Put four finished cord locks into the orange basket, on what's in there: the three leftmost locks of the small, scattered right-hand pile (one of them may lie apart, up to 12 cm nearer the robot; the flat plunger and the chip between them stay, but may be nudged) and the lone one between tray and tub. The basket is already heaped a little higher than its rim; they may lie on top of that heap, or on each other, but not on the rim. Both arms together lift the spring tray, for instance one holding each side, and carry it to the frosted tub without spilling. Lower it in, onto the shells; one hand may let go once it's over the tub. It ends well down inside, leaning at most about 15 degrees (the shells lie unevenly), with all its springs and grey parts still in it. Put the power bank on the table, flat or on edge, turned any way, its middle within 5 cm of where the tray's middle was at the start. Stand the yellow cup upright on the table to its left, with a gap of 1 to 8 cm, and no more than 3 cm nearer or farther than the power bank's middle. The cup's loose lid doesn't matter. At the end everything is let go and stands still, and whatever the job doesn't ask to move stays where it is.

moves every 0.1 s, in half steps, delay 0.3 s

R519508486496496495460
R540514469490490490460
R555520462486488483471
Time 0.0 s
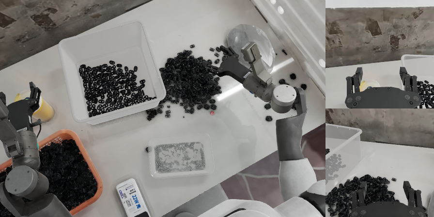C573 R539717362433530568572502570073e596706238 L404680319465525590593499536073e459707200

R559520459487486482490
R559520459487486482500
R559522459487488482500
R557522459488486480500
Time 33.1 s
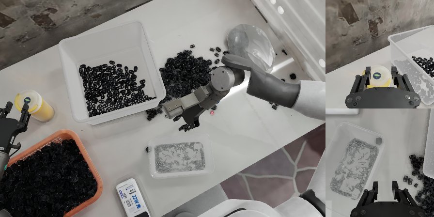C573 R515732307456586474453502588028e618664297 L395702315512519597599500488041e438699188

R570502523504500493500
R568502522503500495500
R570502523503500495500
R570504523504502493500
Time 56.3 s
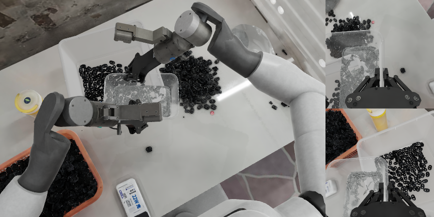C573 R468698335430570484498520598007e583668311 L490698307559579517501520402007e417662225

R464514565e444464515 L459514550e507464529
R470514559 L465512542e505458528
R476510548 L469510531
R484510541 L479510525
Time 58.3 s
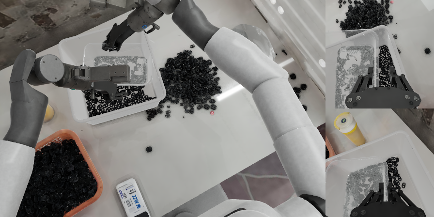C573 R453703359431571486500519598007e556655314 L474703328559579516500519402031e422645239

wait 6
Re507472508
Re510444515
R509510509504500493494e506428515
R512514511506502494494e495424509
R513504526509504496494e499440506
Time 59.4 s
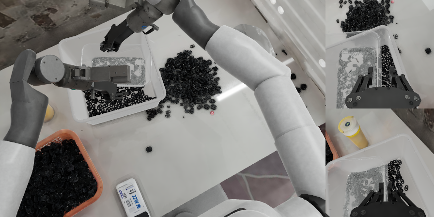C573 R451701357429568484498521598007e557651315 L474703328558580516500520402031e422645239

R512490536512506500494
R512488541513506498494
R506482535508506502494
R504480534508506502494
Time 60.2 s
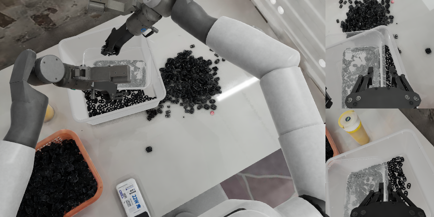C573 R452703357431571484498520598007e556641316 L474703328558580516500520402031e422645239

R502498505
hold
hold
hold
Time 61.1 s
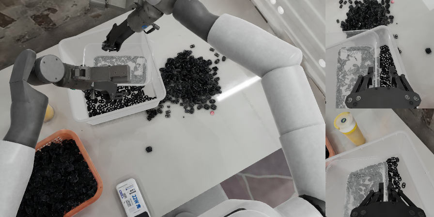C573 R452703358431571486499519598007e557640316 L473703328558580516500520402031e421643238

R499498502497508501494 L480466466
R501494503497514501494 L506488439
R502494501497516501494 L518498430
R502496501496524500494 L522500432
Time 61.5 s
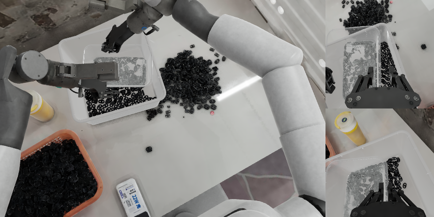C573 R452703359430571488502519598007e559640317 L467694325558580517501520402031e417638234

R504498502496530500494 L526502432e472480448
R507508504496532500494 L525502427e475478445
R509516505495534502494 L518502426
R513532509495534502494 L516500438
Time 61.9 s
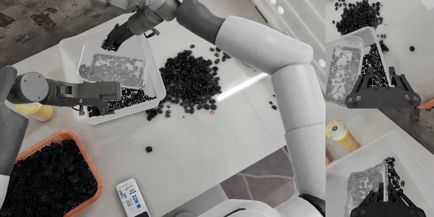C573 R453702361430571499520521596007e565641318 L471694311559579517501520402031e411637223

R516546513493534501494 L516500450
R514554517494534499494 L510500474
R512556516494534499494 L503500490
R509548509494534499494
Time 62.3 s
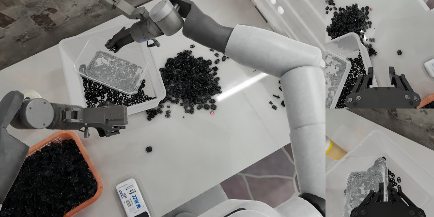C573 R456708364431571515544524587007e571647318 L474694299558580517500520402031e407635215

R508540502494534499494 Le501482503
R501528494496534500494 Le503480504
R500524491496534500494
R497526485496532500494
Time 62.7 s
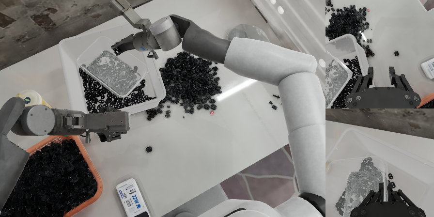C573 R459718368438573530565526571007e572654317 L475694298559579516500520402031e407634213

R496530482495534497494
R495538484496522498494
R493538487497506501494
R501536498500504500494
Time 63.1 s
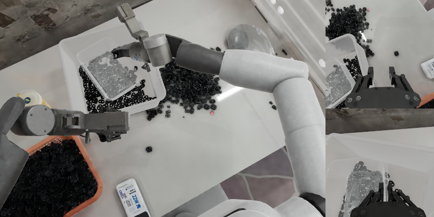C573 R460724367450575543582526551007e570660315 L475694298558580516500520402031e407633213

R503530499 Le503484504
R500522496 Le503482504
R501518498
R500516500
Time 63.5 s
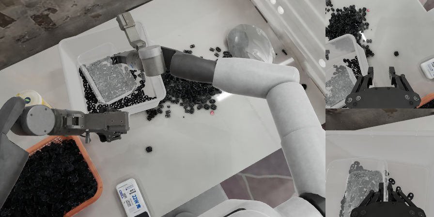C573 R459730365451575545584527547007e567663313 L475694298559579516500520402031e407632213

R498516499
R500518500
R499518497
R501514498
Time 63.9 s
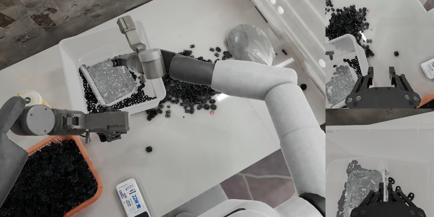C573 R459733366451575545584527547007e567664313 L475694298558580516500520402031e407630213

R499506497
Le503488504
Le503490504
hold
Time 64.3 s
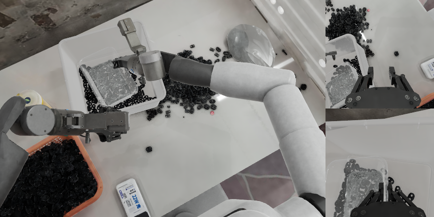C573 R459735365451575545584527547007e566665312 L475694298558580516500520402031e407630213

hold
hold
R500504500
R500508500
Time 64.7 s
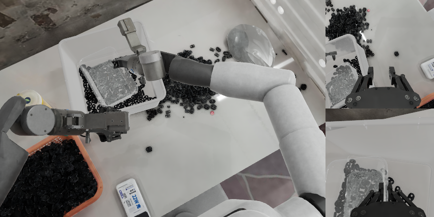C573 R459735365451575545584527547007e566665312 L475694298558580516500520402031e407629213

R500510500
R500510500
R500508500
R502508501
R502510501
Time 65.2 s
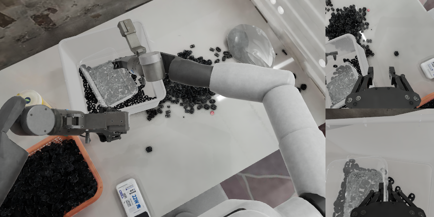C573 R459737365451575545584527548007e566666312 L475694298558580516500520402031e407629213

R502510501
R504512500
R504514500
R500500500500500500494
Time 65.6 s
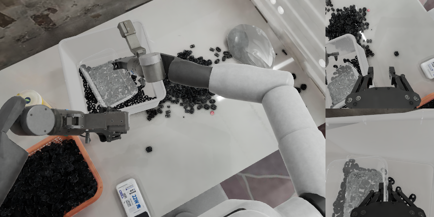C573 R458738365450574545584527548007e565666312 L475694298558580516500520402031e407629213

R500500500
hold
hold
hold
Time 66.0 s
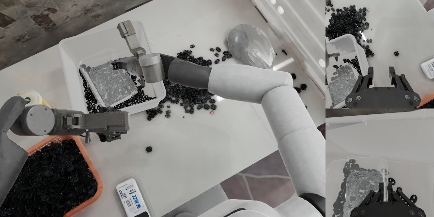C573 R458738365450574545583528548007e565667312 L475694298558580516500520402031e407629214

R502502501500500500522 L506524494494498499500
R502502501500500500522 L510550490489498499500
R504496497500500500518 L511570483486500501500
R506488497 L510576485486500504500
R507484495 L509574484489500503500
R509460491 L507576483491502504500
R511438488 L506576485493504505500
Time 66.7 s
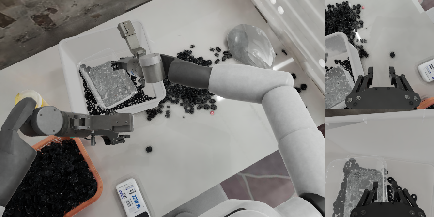C573 R458738365450574545583527548028e566666312 L477706296558581511501512401031e408632217

R510426490 L509574484493504505500
R515428497503490504500 L508574482491500504500
R523430504504484502500 L508576482490498506500
R528432511504484502500 L506576481490498506500e508542514
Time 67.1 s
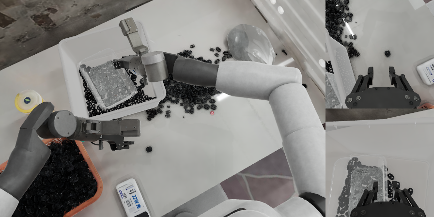C573 R461728363450575545584527547028e572663314 L478720293555583506499507400031e410637221

R537444511503480504500 L511568483494498503500e509544509
R555458517504478505500 L520560488496498500500
R565466522505480503500 L522556489496498500500
R566474518504480502500 L512536491
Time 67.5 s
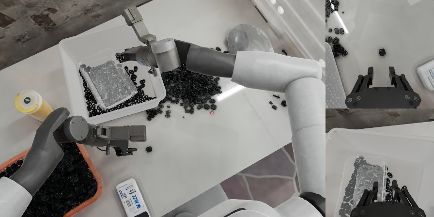C573 R467716363444573538576528559028e581657315 L480734290552585502500502400031e412643225

R567476519504480502500 L503514495
R571480521504480502500
R570486518504484500500
R572494519504486500500
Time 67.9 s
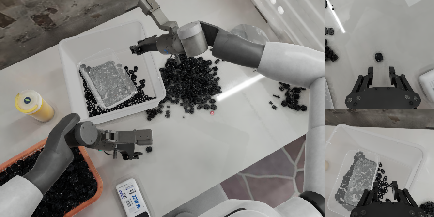C573 R480710367437571531565527571028e594652314 L483741289553585501501500400031e413647226

R569496515502486501500
R568498517502486501500
R559500517502488501500
R550502514501490498500
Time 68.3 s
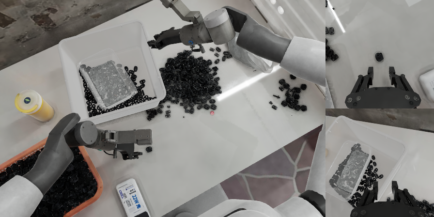C573 R494708370433570524556526579028e604648312 L482741289552585501501500400031e413647226

R539502512501492498500
R531500510502494501500
R523500508
R519500506500496500500
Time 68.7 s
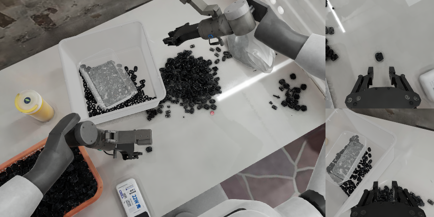C573 R503708372431570519549526584028e609646309 L482741289552585501501500400031e413647226

R516498504
R517498507502496501500
R516498504
R516500504500496500500
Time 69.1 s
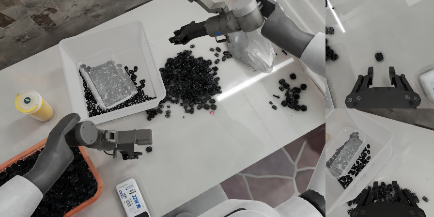C573 R507708373430569517546526585028e611645309 L482741289552585501501500400031e413647226

R516498504500494500500
R511498506
R504498505
hold
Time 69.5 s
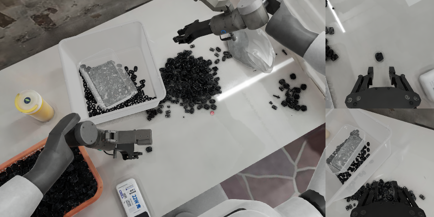C573 R510708373429569514543526587028e612644308 L482741289552585501501500400031e413647226

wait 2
L504504500
L509508500
L512508500
L509508500
L512510500
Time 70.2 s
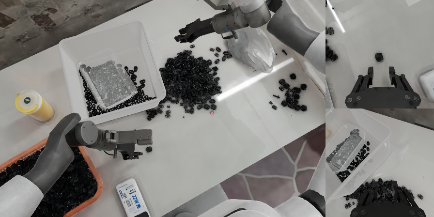C573 R511708374429569514542526587028e612644308 L483742289552585501501500400031e413648227

L509510500
L509510500
L509510500
L510510499
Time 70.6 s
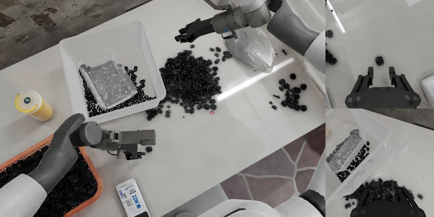C573 R511708374429569514542526587028e612644308 L485744289553585501501500400031e414649228

L507512499
L507514499
L505514498
L505514498
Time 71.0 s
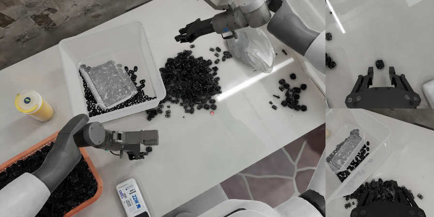C573 R511708374429569514542526587028e612644308 L487745290553585501501500400031e415650229

L505514498
L505514498
L504514497
L501516498
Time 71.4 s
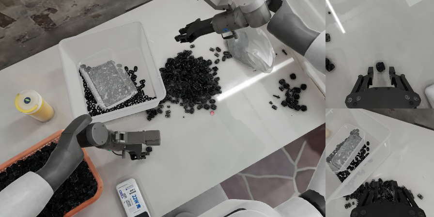C573 R511708374429569514542526587028e612644308 L488748290552585501501500400031e416651230

L501512498
L501508498
L501506498
L499508497
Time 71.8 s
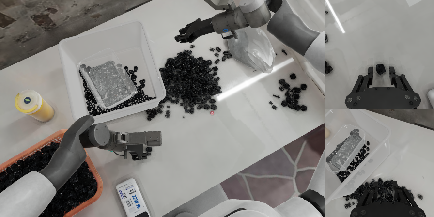C573 R511708374429569514542526587028e612644308 L489750290552585501501500400031e417653230

L499508497
L499508497
L500508500
L500508500
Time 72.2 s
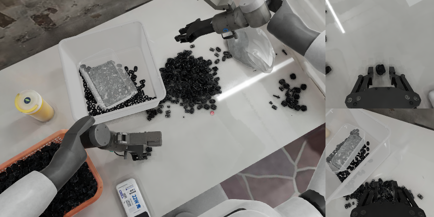C573 R511708374429569514542526587028e612644308 L489751290552585501501500400031e417653231

L501508498
L499508497
L499508497
L498508499
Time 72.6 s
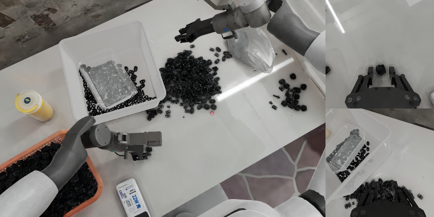C573 R511708374429569514542526587028e612644308 L489752290552585501501500400031e417654231

L501508498
L501508498
L499510497
L500500500
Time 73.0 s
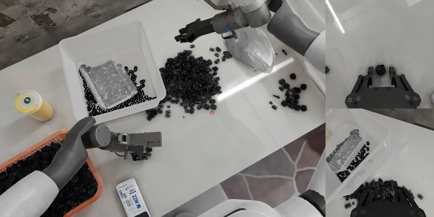C573 R511708374429569514542526587028e612644308 L489753290553585501501500400031e418654231

hold
L500498500
hold
L500500500500500500469
